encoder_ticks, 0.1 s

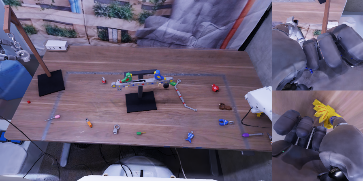R joints -12 -61 -57 -70 55 -59 -37, 561 -641 50, 25 -5 -97, 14 99 -1, 12, tips -45 -154 236, -44 -174 236, -19 -135 143, 4 -133 146, 21 -137 140. L joints 47 69 -13 -68 -6 -16 -44, 569 555 340, 17 -45 -88, 89 46 -6, 6, tips -74 159 212, -75 173 214, -35 141 113, -14 141 110, 7 145 107. Camera 30 10 881, 58 4 -81, 6 -100 0
1912,1357,1394,1250,2670,1377,1629,12,-45,-154,236,-44,-174,236,-19,-135,143,4,-133,146,21,-137,140,2581,2829,1898,1277,1978,1870,1549,6,-74,159,212,-75,173,214,-35,141,113,-14,141,110,7,145,107

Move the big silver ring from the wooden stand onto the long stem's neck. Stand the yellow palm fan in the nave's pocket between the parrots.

1912,1357,1394,1250,2670,1377,1629,0,-45,-154,236,-44,-174,236,-19,-135,143,4,-133,146,21,-137,140,2627,2830,1862,1252,1974,1881,1551,0,-74,159,212,-75,173,214,-35,141,113,-14,141,109,7,145,107
